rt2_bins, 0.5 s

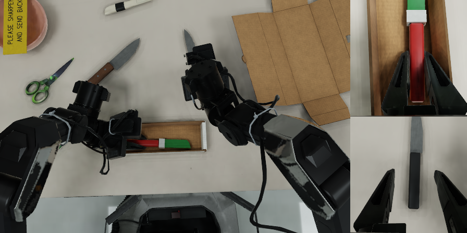R 466 -69 70, 70 13 -71, 18 -98 -1, 43. L 313 82 19, -17 -70 -70, -99 9 14, 16. Camera 202 5 909, 19 -1 -98, -7 -100 0

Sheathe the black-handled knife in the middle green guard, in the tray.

0 128 128 128 128 128 128 151 130 128 131 128 128 128 190
